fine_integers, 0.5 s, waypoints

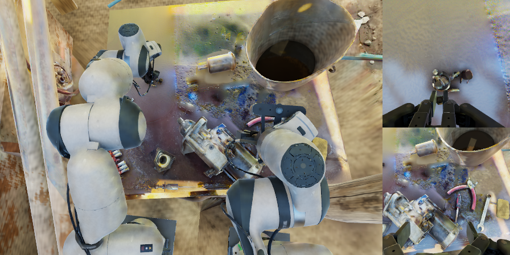R 343 -150 388, 44 1 -90, 1 -100 0, 89. L 667 299 45, 0 0 -100, -16 -99 0, 15. Camera 94 3 1139, 32 6 -95, 11 -99 -3
34301,-15048,38843,-30587,-220,-7045,8864,66747,29928,4475,31279,-2537,31,1500

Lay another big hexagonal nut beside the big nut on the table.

34301,-15050,38846,-30587,-220,-7045,8868,59215,32953,5172,31288,-2651,-19,12
